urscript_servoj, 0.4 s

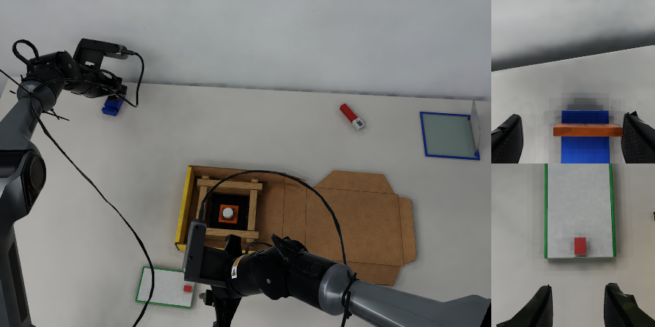R joints 59 94 -50 29 26 -52, 147 41 94, 2 49 -87, 100 -5 -1, 30. L joints 7 138 -113 -14 41 23, 585 325 45, 48 -8 -87, -16 -99 0, 58. Camera 14 -31 821, 45 3 -89, 6 -100 0
servoj([1.0285, 1.6329, -0.8684, 0.5088, 0.4575, -0.9065]) # right
rq_move(179) # right
servoj([0.1221, 2.4111, -1.9783, -0.2413, 0.7128, 0.3969]) # left
rq_move(106) # left

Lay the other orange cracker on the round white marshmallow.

rq_move(178) # right
servoj([0.1157, 2.4334, -1.9801, -0.2561, 0.6956, 0.4070]) # left
rq_move(109) # left
